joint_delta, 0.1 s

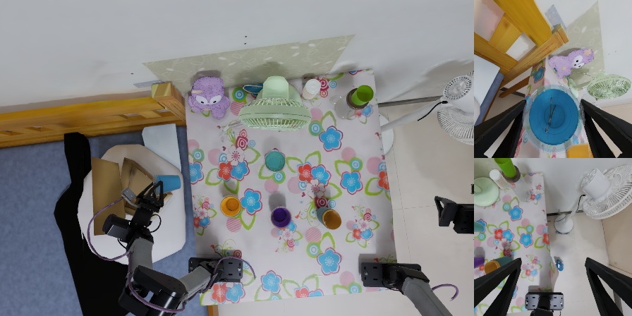R joints -12 73 91 -78 -5 -12, 276 -352 317, 50 -1 -87, 1 -100 2, 90. L joints 59 103 41 11 70 -8, 303 513 113, 92 -30 -26, 4 -59 81, 77. Camera 329 162 1057, 7 7 -99, 1 -100 -7

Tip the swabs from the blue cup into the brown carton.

L532571561460536544499
